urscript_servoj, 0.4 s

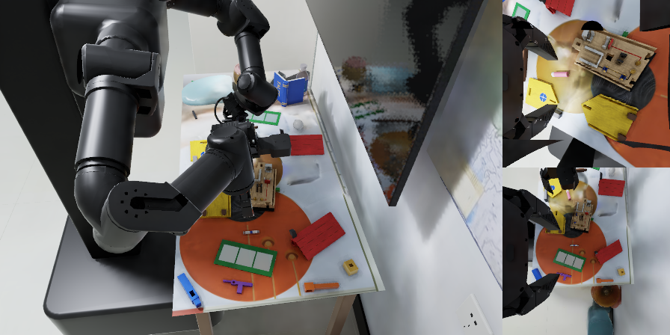R joints 10 -75 14 -140 -135 33 -70, 246 -238 235, 11 9 -99, 0 -100 -9, 108. L joints -68 25 -111 -100 108 72 43, 203 117 62, -10 20 -97, -96 -29 4, 108. Camera 194 -895 1032, 7 70 -71, 100 -9 0
servoj([0.1728, -1.3148, 0.2459, -2.4510, -2.3520, 0.5750, -1.2187]) # right
rq_move(0) # right
servoj([-1.1930, 0.4422, -1.9292, -1.7390, 1.8915, 1.2617, 0.7439]) # left
rq_move(0) # left

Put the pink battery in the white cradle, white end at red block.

servoj([-1.2377, 0.4315, -1.9852, -1.7324, 1.8802, 1.2640, 0.7377]) # left
